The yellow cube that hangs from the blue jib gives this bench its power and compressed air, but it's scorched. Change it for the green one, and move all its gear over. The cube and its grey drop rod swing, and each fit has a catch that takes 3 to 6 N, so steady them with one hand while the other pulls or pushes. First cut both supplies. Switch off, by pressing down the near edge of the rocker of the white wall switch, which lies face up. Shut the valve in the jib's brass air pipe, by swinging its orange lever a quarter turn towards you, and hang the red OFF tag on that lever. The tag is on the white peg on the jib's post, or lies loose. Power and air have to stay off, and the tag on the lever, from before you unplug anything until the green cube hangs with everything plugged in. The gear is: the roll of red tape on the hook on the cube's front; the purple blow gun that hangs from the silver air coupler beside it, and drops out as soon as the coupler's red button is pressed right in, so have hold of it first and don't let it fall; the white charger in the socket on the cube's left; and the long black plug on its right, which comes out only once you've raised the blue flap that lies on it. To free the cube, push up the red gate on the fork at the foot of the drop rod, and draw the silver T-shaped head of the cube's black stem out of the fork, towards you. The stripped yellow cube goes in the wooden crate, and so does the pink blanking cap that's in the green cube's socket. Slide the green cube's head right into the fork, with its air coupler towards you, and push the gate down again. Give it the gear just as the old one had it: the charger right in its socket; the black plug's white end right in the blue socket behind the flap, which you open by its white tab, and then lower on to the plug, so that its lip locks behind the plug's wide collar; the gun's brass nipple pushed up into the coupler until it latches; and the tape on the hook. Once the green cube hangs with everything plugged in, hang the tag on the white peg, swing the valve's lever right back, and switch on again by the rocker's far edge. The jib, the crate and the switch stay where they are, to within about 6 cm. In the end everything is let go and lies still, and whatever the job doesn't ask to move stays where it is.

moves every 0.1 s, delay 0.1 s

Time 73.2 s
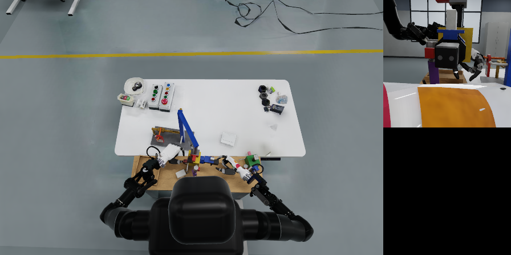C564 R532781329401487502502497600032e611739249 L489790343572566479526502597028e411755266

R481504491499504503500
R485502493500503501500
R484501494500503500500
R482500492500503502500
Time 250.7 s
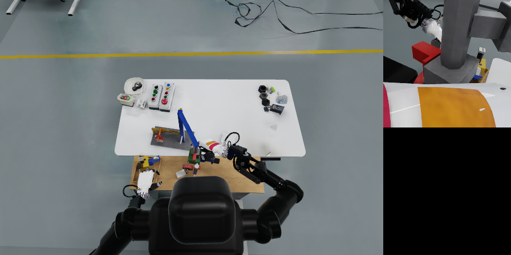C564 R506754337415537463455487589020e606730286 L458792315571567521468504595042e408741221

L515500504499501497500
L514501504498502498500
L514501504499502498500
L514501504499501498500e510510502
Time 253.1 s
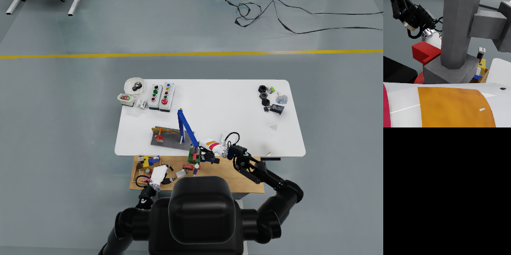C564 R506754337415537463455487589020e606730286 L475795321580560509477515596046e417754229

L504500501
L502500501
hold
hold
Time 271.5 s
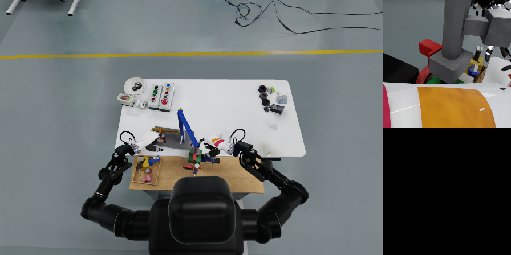C564 R512751340415538463455487589032e610726285 L462767354580556476526503596039e395738270

L487504506501498498500
L486505506500498499495
L486505507500497499495
L487504507501497498500
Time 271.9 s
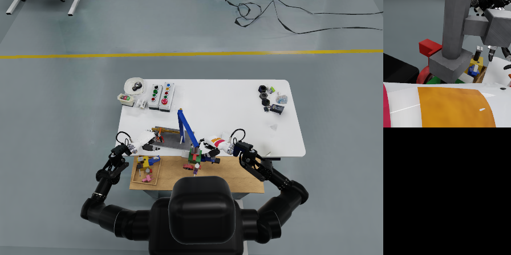C564 R512751340415538463455487589032e610726285 L457769357582554479524502597034e395738270

L487505506501498498500
L487505506501498498500
L487505506501497498500
L487504506501497498500
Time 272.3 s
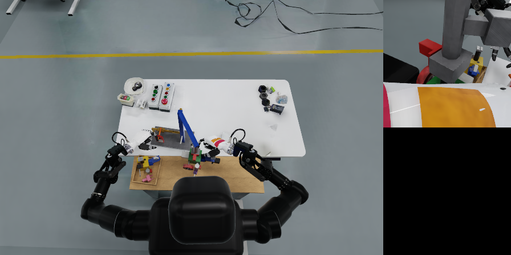C564 R512751340415538463455487589032e610726285 L452771359583552481521501598034e395738269

L488505506
L489506507501497498500
L491506509502497498500
L491507508501497498500
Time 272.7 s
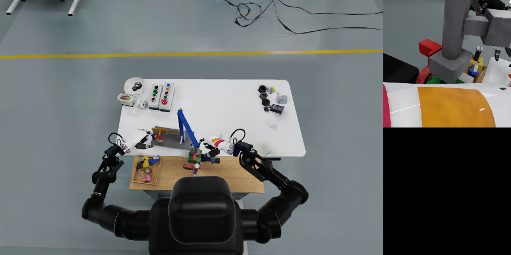C564 R512751340415538463455487589032e610726285 L446773361585550486517499598034e396739270

L491506508501497497500
L491506508501497497500
L491507509501497497500
L492507508502498497500
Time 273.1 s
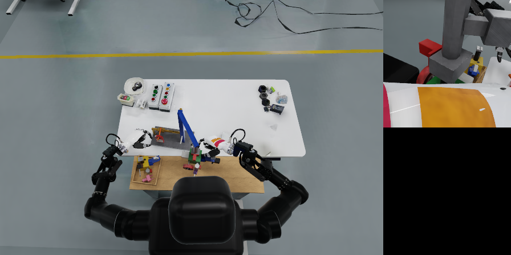C564 R512751340415538463455487589032e610726285 L442776364587547489514497599034e397740271

L497508509502497497500
L502509510502496497500
L505510510502497497500e508505508
L505511510501497497500e508505509
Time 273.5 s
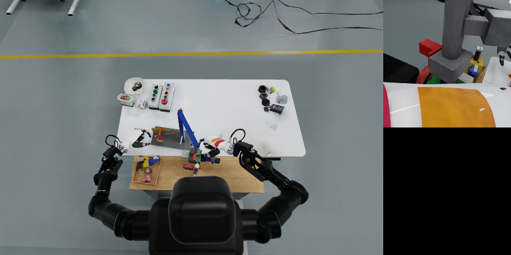C564 R512751340415538463455487589032e610726285 L441780368589544494509494599034e400743273

L503508511502496497500
L504507510502497496500
L504508508501498497500
L504507508501498497500
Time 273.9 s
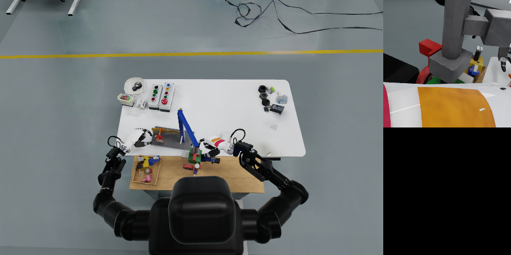C564 R512751340415538463455487589032e610726285 L441783371591541499505492600034e403745276

L504506507502498497500
L504505505
L506503502
L507502501
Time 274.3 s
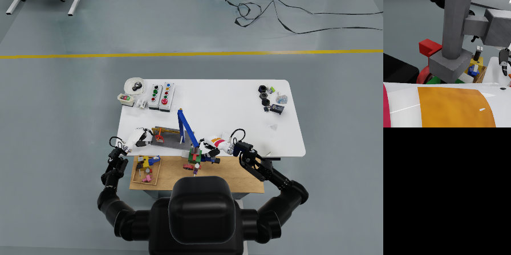C564 R512751340415538463455487589032e610726285 L443786374592538502502490600034e407747279

L508502500
L508502500
L507503500
L506503500
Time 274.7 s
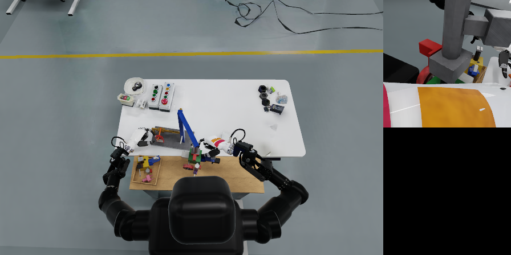C564 R512751340415538463455487589032e610726285 L445787374592538502502490599034e408748279

L504502500
L504501500
L505502500
L506502499
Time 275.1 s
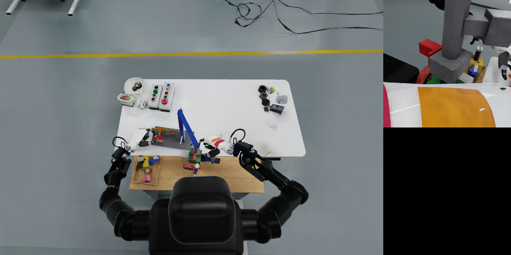C564 R512751340415538463455487589032e610726285 L446787374592538502502490599034e408748279

L505502499e498498500
L505502500e498498500
L502499502
L503500501
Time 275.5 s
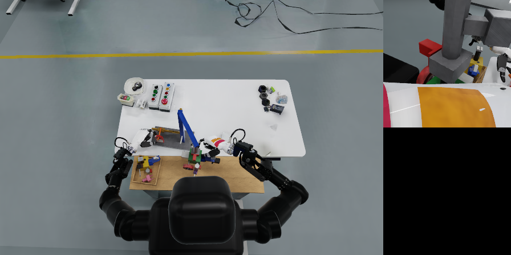C564 R512751340415538463455487589032e610726285 L448788374592538502502490600034e408748279

L504501500
L505502500
L505502500
L503501500500499500469
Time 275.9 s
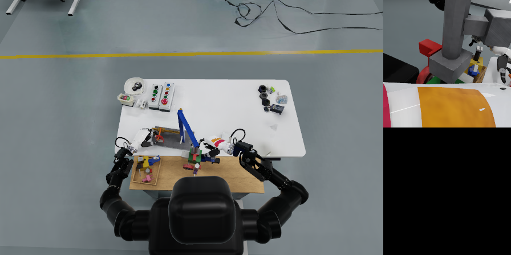C564 R512751340415538463455487589032e610726285 L450789374592538502502490599034e409748279

L502500500500499500469
L501500499500500500495
L501500500500500500495
L501500500500500500495
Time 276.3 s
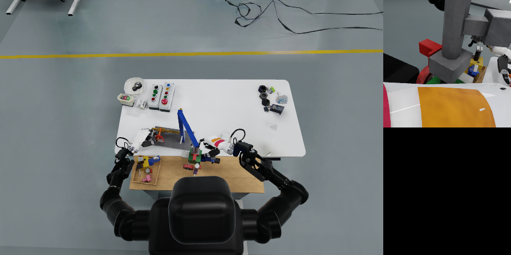C564 R512751340415538463455487589032e610726285 L450789374592538502501490600009e408748279

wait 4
L500496500
L500493500
L497494494
L495496489
L495499489
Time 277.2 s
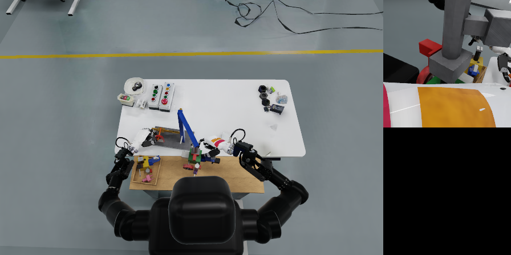C564 R512751340415538463455487589032e610726285 L450786372592538502502490600009e407748276

L496498489
L496497488
L496498491
L495500491
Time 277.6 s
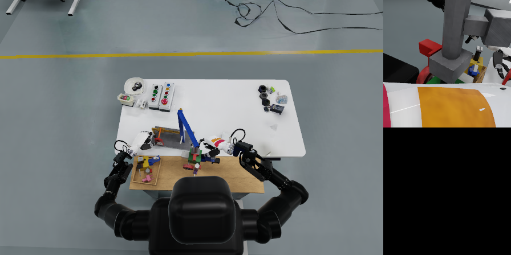C564 R512751340415538463455487589032e610726285 L449786367592538502502491600009e404748271

L495499489
L496499488
L501483490501505506495
L506466491501511512495
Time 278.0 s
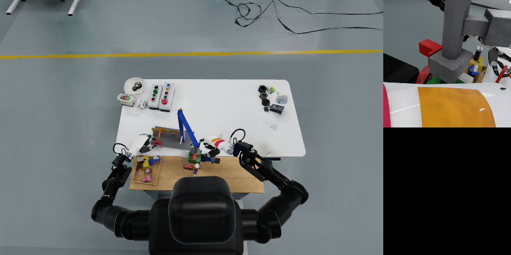C564 R512751340415538463455487589033e610726285 L449784363591541499505491599009e401746268

L509472495502507510495
L509486498503501507495
L512494497502500505495
L513494497502500504495
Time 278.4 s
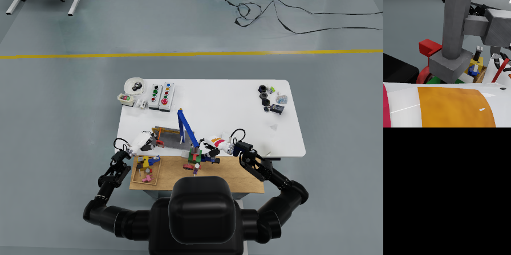C564 R512751340415538463455487589033e610726285 L454776361585552495512489599009e397741267

L513494497502500504495
L513494497502500504495
L513494498502499504495
L512494498502499504495
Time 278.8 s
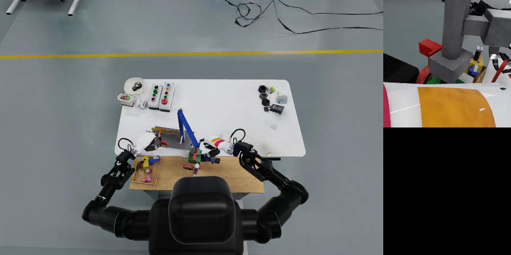C564 R512751340415538463455487589033e610726285 L459774360582557497512488599009e396741267

L513497497502500504495
L515500497501499504495
L516499497501499504495
L516498497501499504495e502501505
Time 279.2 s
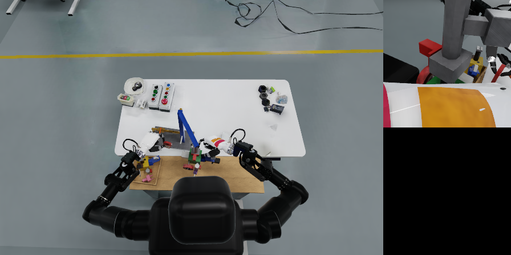C564 R512751340415538463455487589033e610726285 L464774359578563499511487598009e397742267

L515499498501499503495
L515497499502499503495
L515498498502498504495
L515499497501499504495
